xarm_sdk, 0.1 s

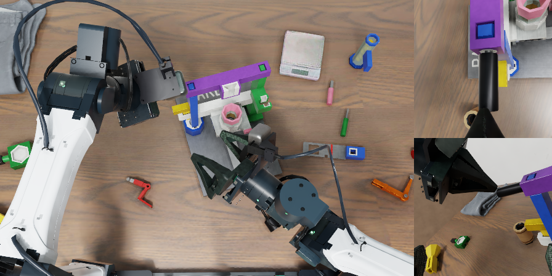R 241 28 236, 65 76 -2, 64 -57 -53, 91. L 347 132 235, 38 -43 -82, -92 -28 -28, 0. Camera 22 38 925, 33 0 -95, 0 -100 0
right.set_servo_cartesian([241.3, 27.8, 236.1, -92.4, -58.3, -38.9])
right.set_gripper_position(846)
left.set_servo_cartesian([347.3, 131.9, 234.6, -161.1, -30.1, -82.9])
left.set_gripper_position(0)

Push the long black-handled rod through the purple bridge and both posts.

right.set_servo_cartesian([241.3, 28.0, 236.3, -92.3, -58.4, -39.1])
right.set_gripper_position(850)
left.set_servo_cartesian([342.9, 137.8, 229.6, -161.4, -29.9, -82.7])
